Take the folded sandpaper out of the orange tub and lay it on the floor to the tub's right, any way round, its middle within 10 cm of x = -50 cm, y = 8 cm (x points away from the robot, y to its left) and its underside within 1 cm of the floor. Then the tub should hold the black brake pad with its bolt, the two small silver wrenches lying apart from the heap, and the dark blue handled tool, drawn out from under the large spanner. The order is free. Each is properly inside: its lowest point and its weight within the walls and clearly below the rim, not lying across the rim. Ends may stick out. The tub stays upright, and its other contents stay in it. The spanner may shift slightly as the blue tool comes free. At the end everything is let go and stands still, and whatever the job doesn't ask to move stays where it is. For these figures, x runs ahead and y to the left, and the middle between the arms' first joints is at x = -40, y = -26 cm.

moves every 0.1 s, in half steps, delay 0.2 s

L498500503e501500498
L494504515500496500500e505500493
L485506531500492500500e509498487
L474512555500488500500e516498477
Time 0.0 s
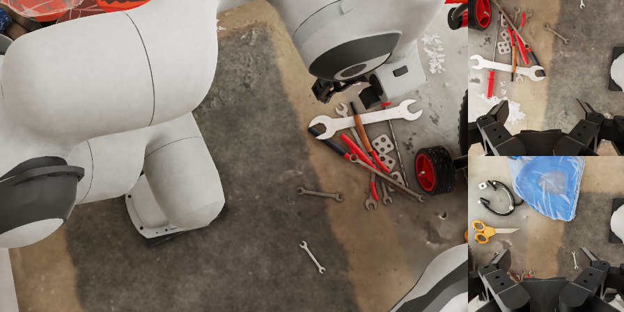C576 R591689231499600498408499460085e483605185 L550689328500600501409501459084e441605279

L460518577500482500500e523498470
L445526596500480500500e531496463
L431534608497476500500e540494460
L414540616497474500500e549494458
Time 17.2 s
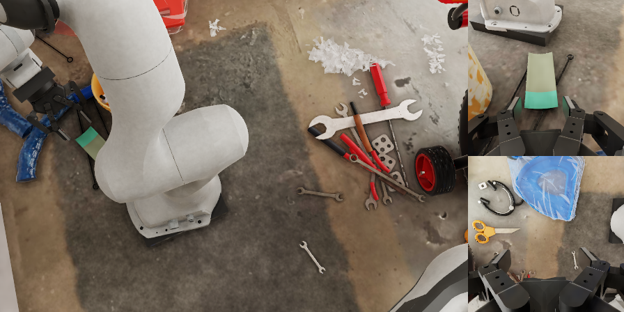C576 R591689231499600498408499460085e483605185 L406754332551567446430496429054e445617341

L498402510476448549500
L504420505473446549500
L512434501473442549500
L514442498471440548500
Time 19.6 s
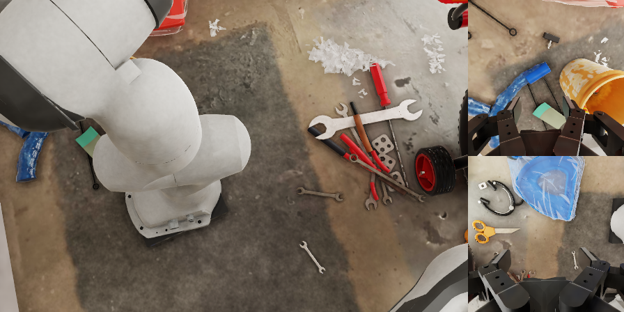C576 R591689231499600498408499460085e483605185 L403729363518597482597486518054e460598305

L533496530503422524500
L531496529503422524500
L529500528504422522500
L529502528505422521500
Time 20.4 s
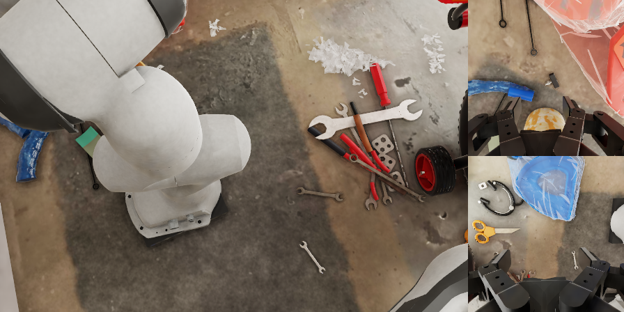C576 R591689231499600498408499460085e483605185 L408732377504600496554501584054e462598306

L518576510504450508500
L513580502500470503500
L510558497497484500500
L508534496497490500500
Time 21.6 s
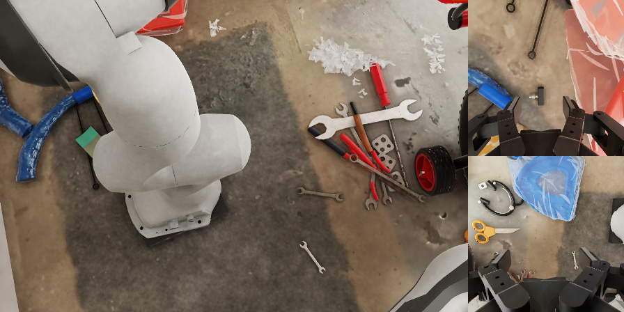C576 R591689231499600498408499460085e483605185 L411745380499600500530501595054e461600316

L503496495
L504496498
L505496496
L505498496
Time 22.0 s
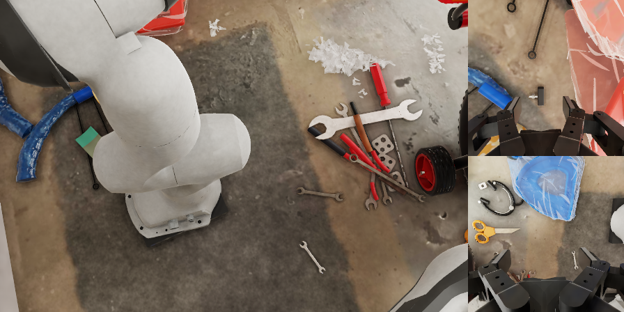C576 R591689231499600498408499460085e483605185 L411744380499600500530500595054e461600316

L505498496
L505500496
hold
hold
hold
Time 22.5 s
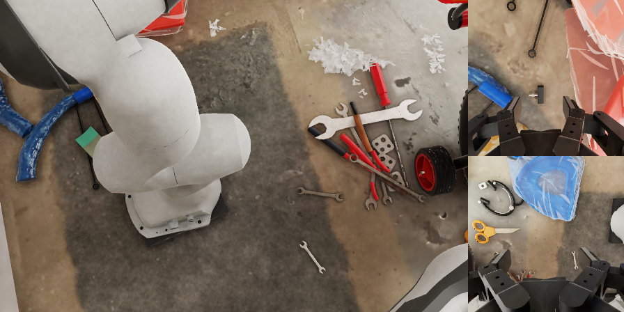C576 R591689231499600498408499460085e483605185 L411744379500600500530500595054e461600315

hold
hold
L496520499500502500474
L492540497500502500474
L491560496500504500474
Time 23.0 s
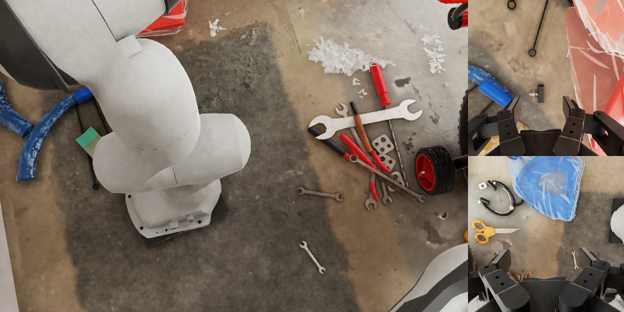C576 R591689231499600498408499460085e483605185 L411744379500600500530500596053e461600315

L482576495499506502489
L479568495497506505500
L478568497497504505500
L479562502497504505500
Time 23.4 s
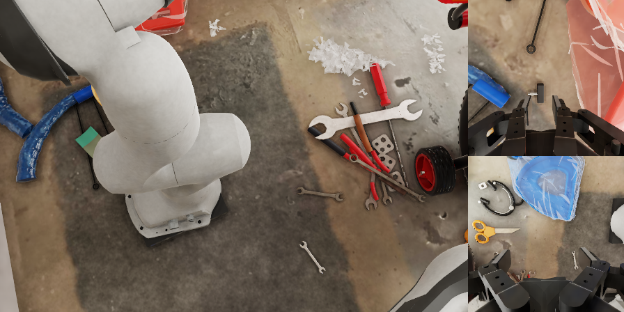C576 R591689231499600498408499460085e483605185 L412750378502600501530498595027e461601319

L478556504499504504500
L477552506499504504500
L475542507499504504500
L474538509499504504500
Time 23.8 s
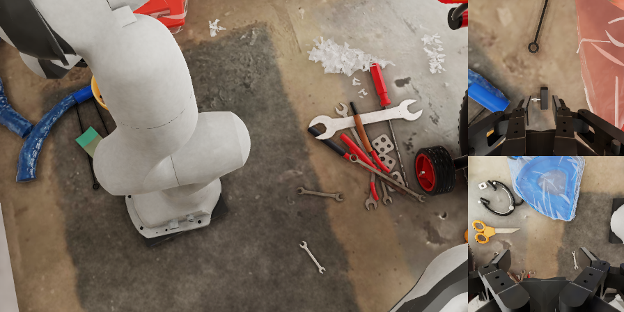C576 R591689231499600498408499460085e483605185 L413756377502600501530499595027e459604325

L475536512499504504500
L476536513499504504500
L478536511497504505500
L479538509497504505500
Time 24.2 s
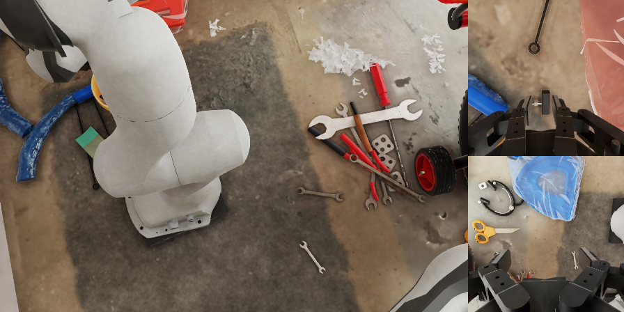C576 R591689231499600498408499460085e483605185 L412759377502600501530499595027e458605328

L478538511
L478532511
L478528511
L479524509
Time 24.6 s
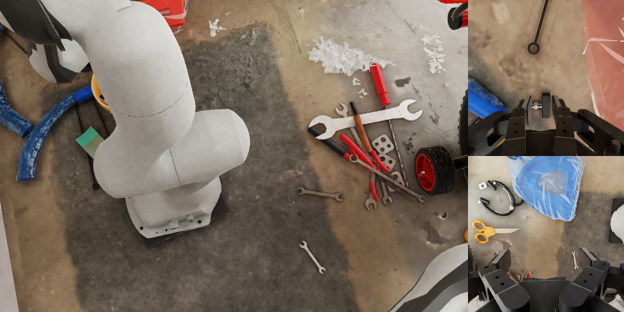C576 R591689231499600498408499460085e483605185 L412761377502600500531500595027e458606331

L479520509
L479520509
L479520509
L483518507
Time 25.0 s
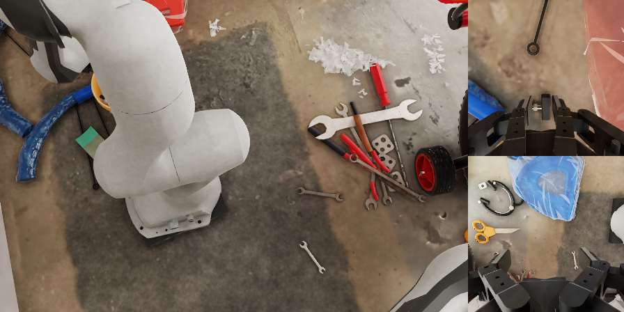C576 R591689231499600498408499460085e483605185 L411762377501600500531500595027e457607333

L488516506
L493510503
L498502503
hold
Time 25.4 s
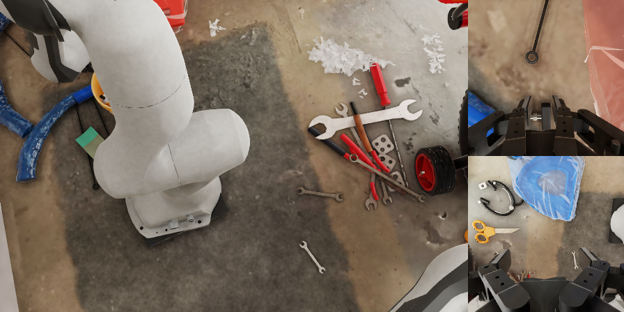C576 R591689231499600498408499460085e483605185 L409765378500600499532501595027e456609335

L501494498
L501494498
L502496497
L502496497
L502496497
L502496497
L502496497
L502496497
L502496497501500498472
L502496497501500498472
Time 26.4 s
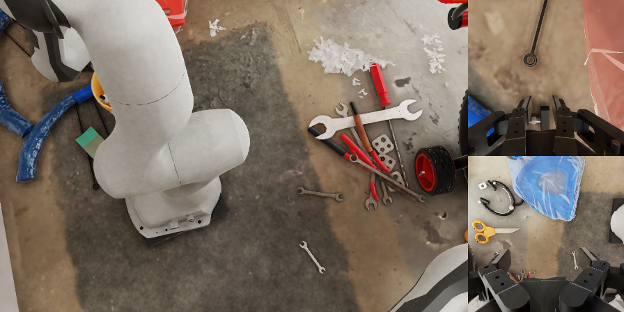C576 R591689231499600498408499460085e483605185 L409765378500600499532501595027e456609336

L504496498501500498473
L504496498500500500487
L506496499500500500488
L506496499500500500488
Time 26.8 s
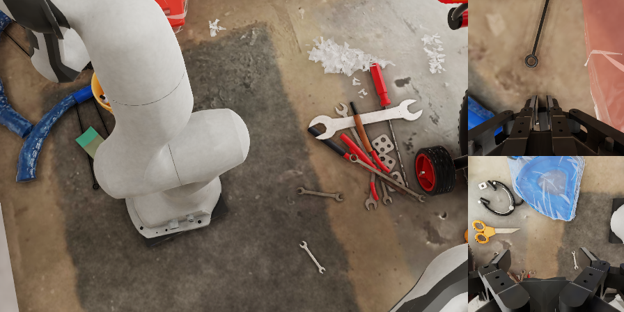C576 R591689231499600498408499460085e483605185 L409765378500600499532501595012e456609335

L504496501
L504498501
L503498502
hold
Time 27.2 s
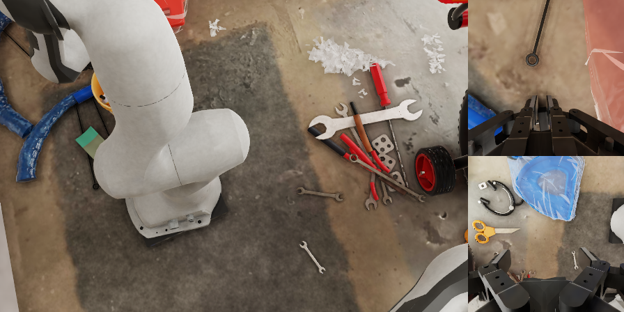C576 R591689231499600498408499460085e483605185 L409764378500600500532500595012e456609335

hold
hold
hold
hold
hold
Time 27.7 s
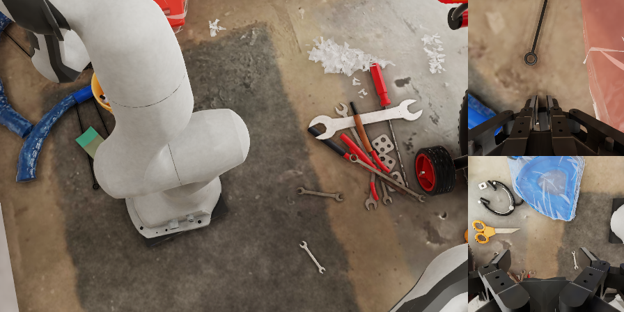C576 R591689231499600498408499460085e483605185 L410764378500600500532500595012e456609335

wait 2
L498474499
L498444499
L500400500
L504362501
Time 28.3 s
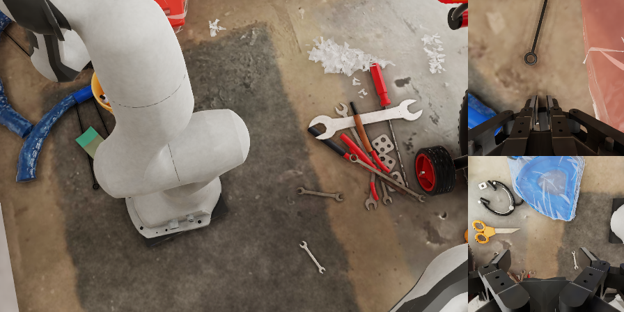C576 R591689231499600498408499460085e483605185 L409762378499600499532502595012e458607331

L510338497505498496490
L515328493506496495490
L532334471502480497490
L546344452497466500490
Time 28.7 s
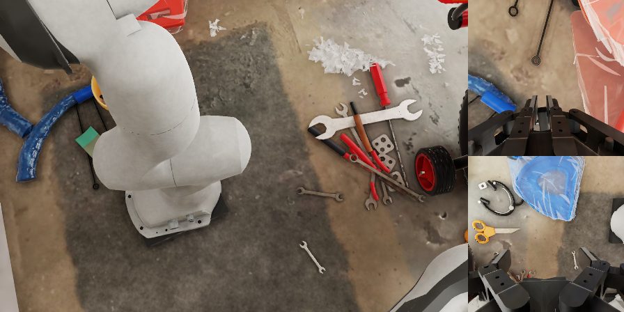C576 R591689231499600498408499460085e483605185 L408742378499600497532504595012e462601314

L564382430490448503490
L574414415488438506490
L578446406486432510490
L579464401484428513490
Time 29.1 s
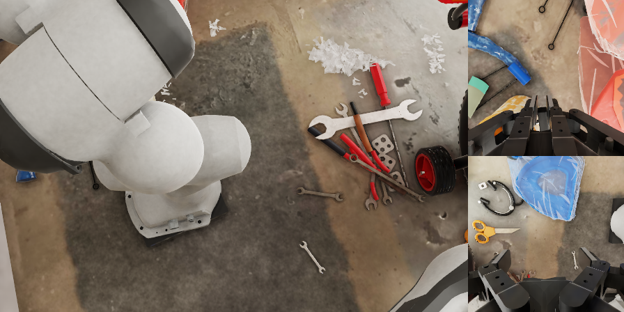C576 R591689231499600498408499460085e483605185 L416722370500600491509509599012e466597289

L575472401482428515490
L572474401483428517490
L563496410485434518490
L559518419487440518490
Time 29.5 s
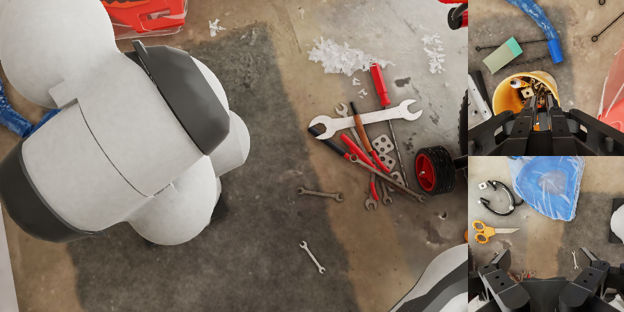C576 R591689231499600498408499460085e483605185 L430717354499598478465520592012e475600272

L542538444494460513490
L526550467498476506490
L511536488502488501490
L502522501503494500490e517494521
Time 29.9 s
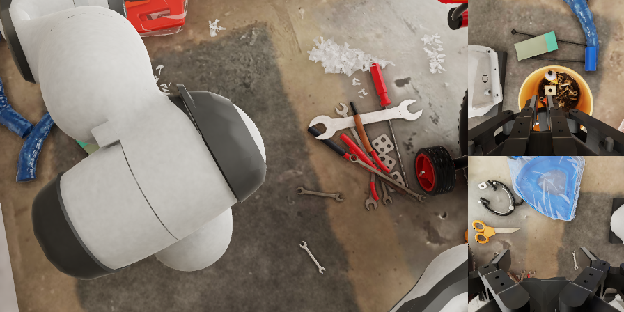C576 R591689231499600498408499460085e483605185 L436721345496596472447522582012e481602267

L495510507e514494522
L496504509
L498504510
L499506512
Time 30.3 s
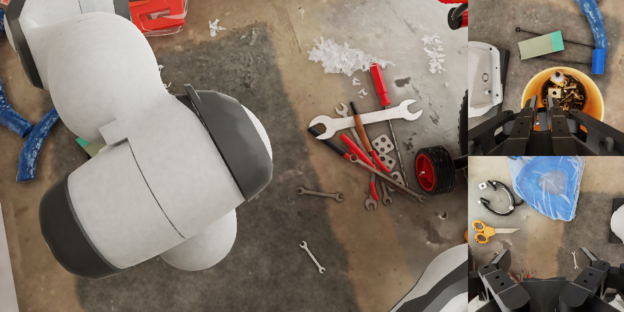C576 R591689231499600498408499460085e483605185 L436723344496596472445521581012e482602267

L500506510
L501506506
L500506503
hold
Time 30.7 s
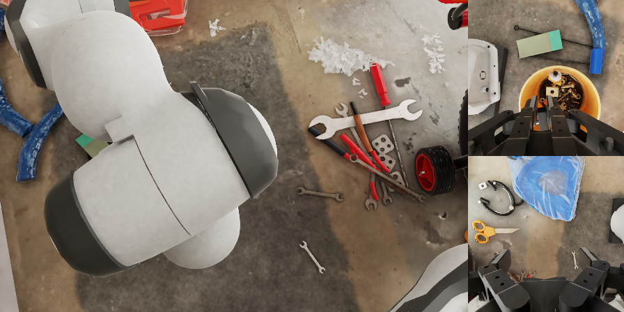C576 R591689231499600498408499460085e483605185 L436723345497596474444520580012e483601268

hold
hold
L498496503
L498494503
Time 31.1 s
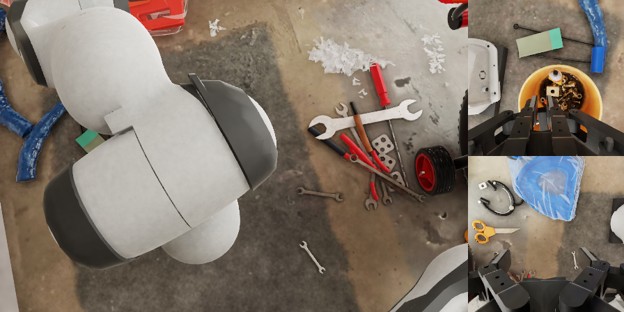C576 R591689231499600498408499460085e483605185 L437724345497596473444521580012e483601269

L498494503
L499496502
hold
hold
hold
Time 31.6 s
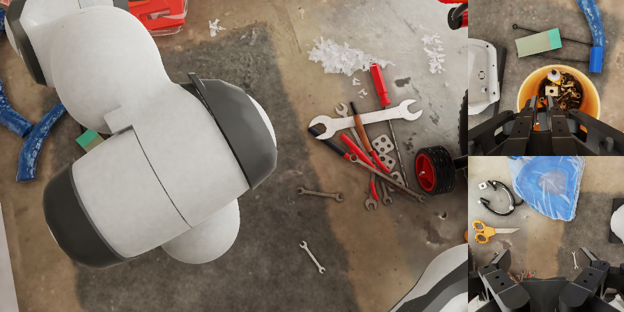C576 R591689231499600498408499460085e483605185 L436724345497596474445521581012e483601270

L505516493
L508534489
L509554487
L508566489
L505566489e491484557
L501560491e494486557
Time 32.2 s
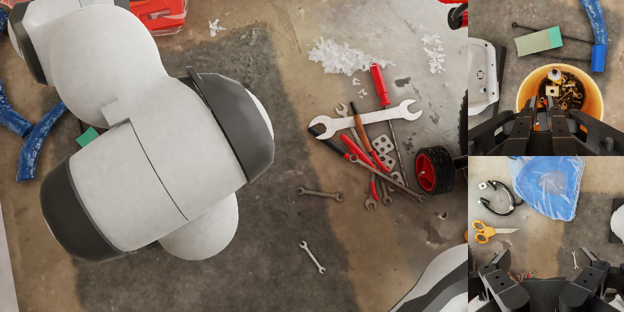C576 R591689231499600498408499460085e483605185 L437728345498596473445521581012e482600273

L500546493
L501538496
L502530497
L502528497
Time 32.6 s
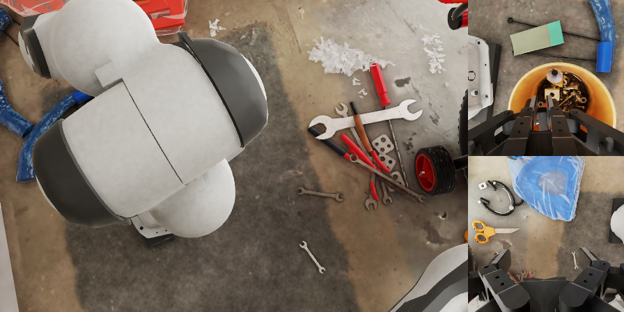C576 R591689231499600498408499460085e483605185 L437735344498596472445522581012e480598280

L503526495
L503528495
L503528495e503496527
L502522494e507498522
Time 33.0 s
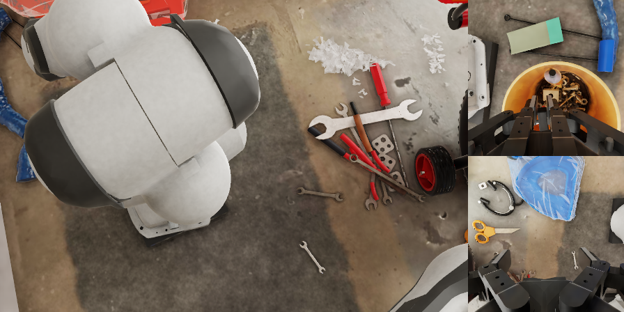C576 R591689231499600498408499460085e483605185 L437738344498596473445522581012e479597285

L502516494
L502510494
L503506495
L505506496
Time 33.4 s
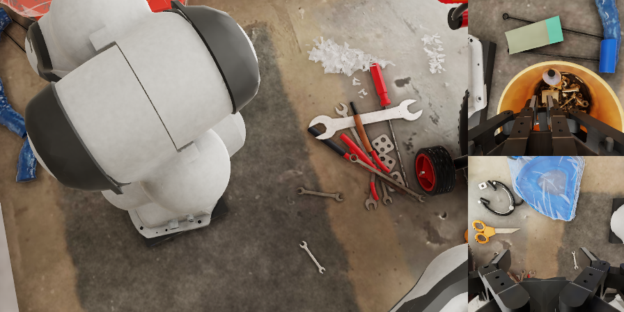C576 R591689231499600498408499460085e483605185 L437740344498596472445522580012e479597287

L505504496
L503504495
hold
hold
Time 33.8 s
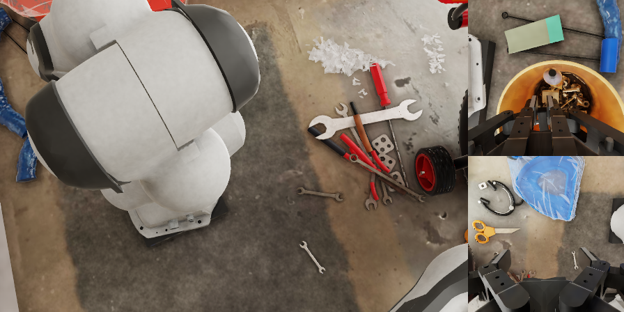C576 R591689231499600498408499460085e483605185 L437741344498596473445522581012e479597287

hold
L499496502
L499496502
L499496502
L499496502
L499496502
L499496502
L499496502
L500496500502500501514
L500496500500500500512
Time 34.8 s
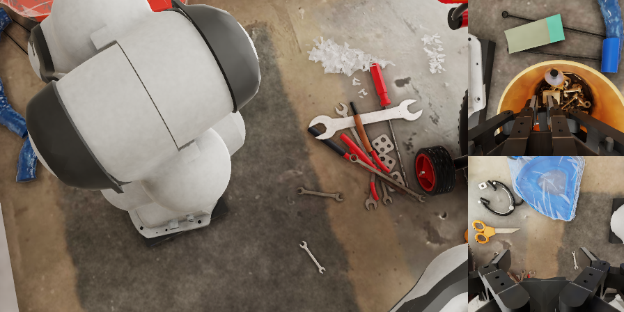C576 R591689231499600498408499460085e483605185 L437741344498596473445521581012e479597287

L501472498500500500512
L502448497499500502505
L504400501498502499500
L505358506501506498500
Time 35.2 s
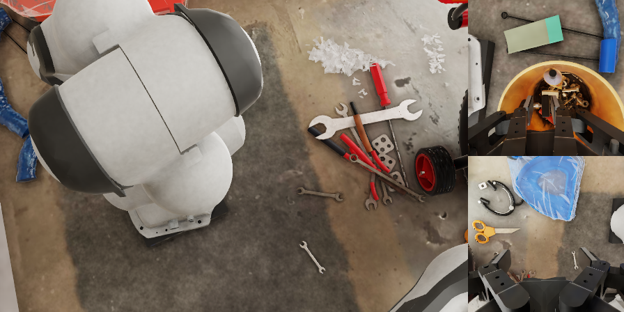C576 R591689231499600498408499460085e483605185 L437739343497596473444521580024e482598283

L528364540503530492500e551532399
L551388570505552486500e519520438
L572438589504568481500
L580476598499576477500
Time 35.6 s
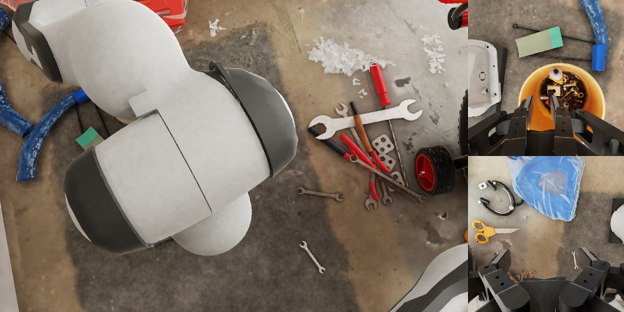C576 R591689231499600498408499460085e483605185 L439720347496597475453520586024e487601271

L587502593494578477500
L590512588492580477500
L595520577492580477500
L601524568493580478500
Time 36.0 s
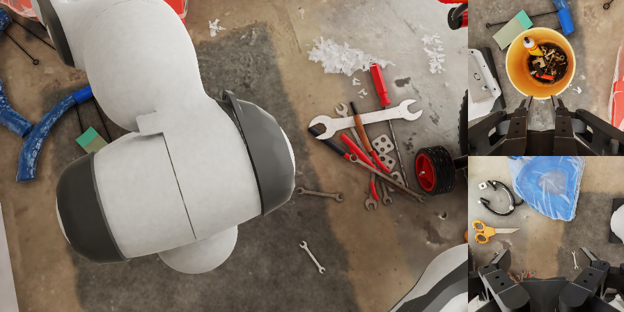C576 R591689231499600498408499460085e483605185 L451716360495598479492520598024e485601269

L610526553495580479500
L617526538495580479500
L620526523497580480500
L624526514497582480500
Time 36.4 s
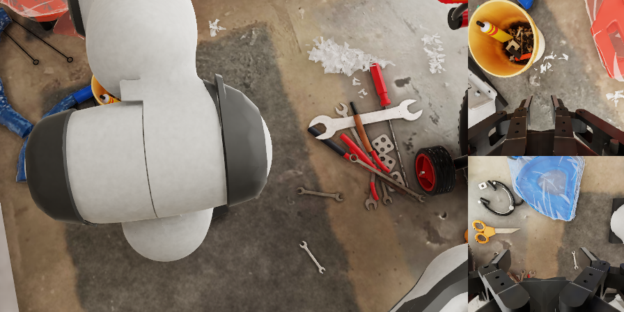C576 R591689231499600498408499460085e483605185 L467718367496598481534520592024e479599274

L624528504498582482500
L625530493498582482500e489494526
L623532481497580483500e491494523
L620534472499580484500
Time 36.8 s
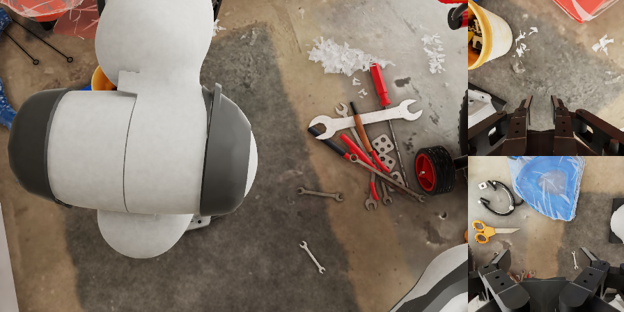C576 R591689231499600498408499460085e483605185 L486719368497598483570514570024e476599274

L617534462499582484500
L616534457499582484500
L613532447498582486500
L610530441499582487500
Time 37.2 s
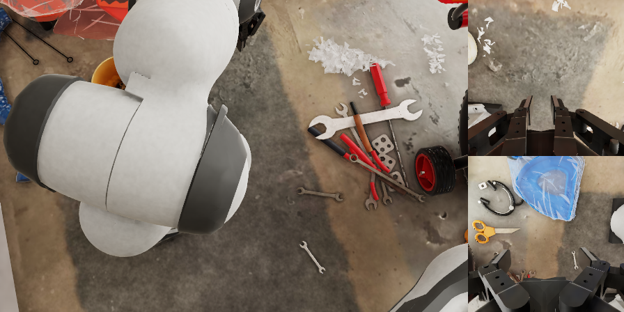C576 R591689231499600498408499460085e483605185 L503722363498599485593508535024e474599274

L608530434499582487500
L605530427499582487500
L598530420499582487500
L591530415499582487500
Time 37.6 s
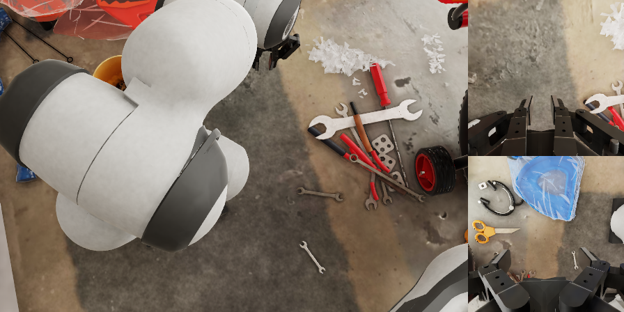C576 R591689231499600498408499460085e483605185 L520725354498599487600501494024e471599274

L584530408500582490500e489498509
L579528404500582490500e491498509
L571528399501582491500
L566526395501582491500
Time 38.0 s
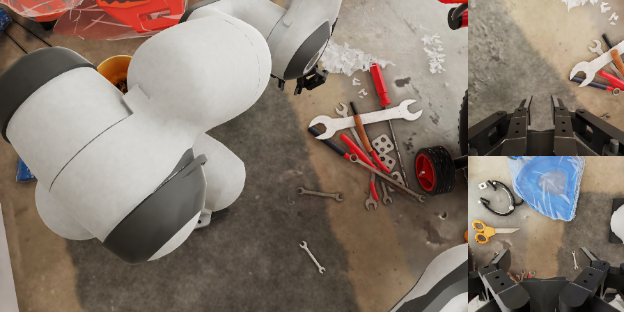C576 R591689231499600498408499460085e483605185 L534728339498599490586496449024e467599274

L559526388501582491500
L554526384501582491500
L547526381500584493500
L542524381500584493500
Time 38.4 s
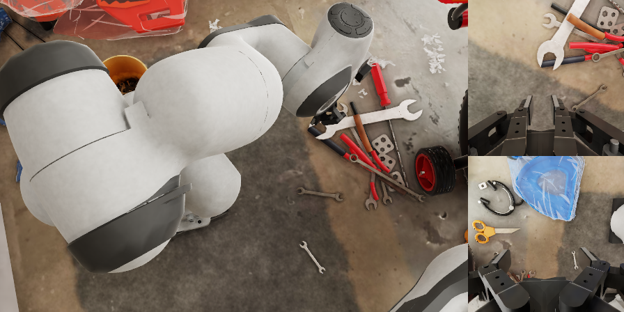C576 R591689231499600498408499460085e483605185 L543730325499600492561495421024e464600274

L535526378500582493500
L531526375501582496500e500496517
L524530372501582496500e507494517
L518532371500584497500
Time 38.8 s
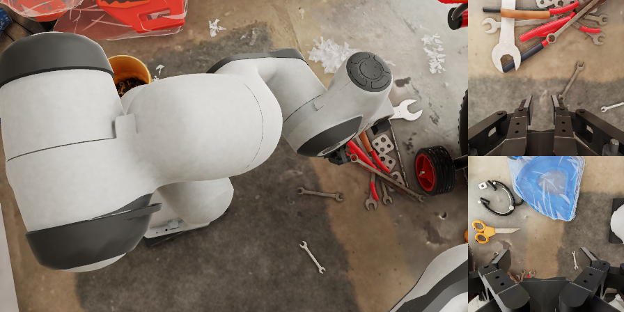C576 R591689231499600498408499460085e483605185 L548732308500600495523495403024e461600275

L513536370500584497500
L509542369500584500500
L503548367499584502500
L497552366499584502500
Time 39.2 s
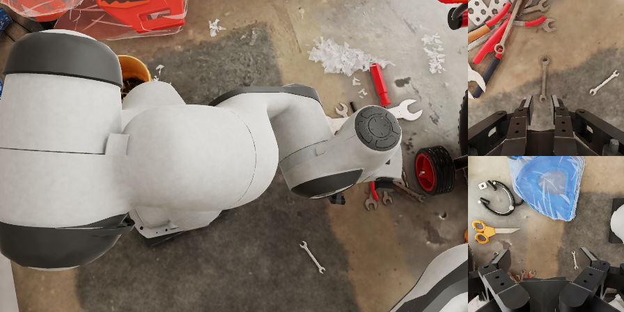C576 R591689231499600498408499460085e483605185 L551735290501600499480499402024e459600276

L495554364498584503500
L492554362498582503500
L488566372498578506500e615488517
L485576382498574506500
